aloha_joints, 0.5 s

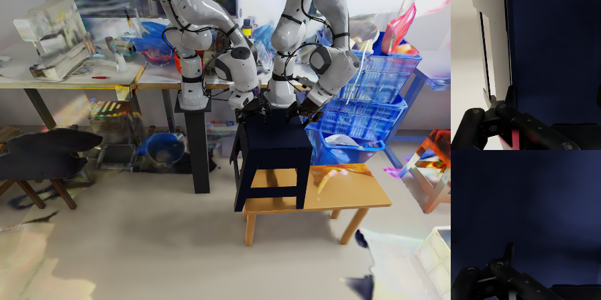R joints 53 -9 132 -141 -22 134 16, -432 -218 98, 15 38 -91, 9 -92 -37, 88. L joints 147 25 62 -134 -13 147 34, -433 -48 98, 10 -25 -96, -1 -97 25, 88. Camera -1305 118 750, 74 -3 -67, -4 -100 0
[2.557, 0.428, 1.076, -2.347, -0.221, 2.570, 0.593, 1.00, 0.928, -0.149, 2.306, -2.461, -0.383, 2.337, 0.286, 1.00]

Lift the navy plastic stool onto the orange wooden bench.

[2.699, 0.522, 1.056, -2.265, -0.344, 2.582, 0.787, 1.00, 0.988, -0.141, 2.345, -2.460, -0.376, 2.287, 0.375, 1.00]
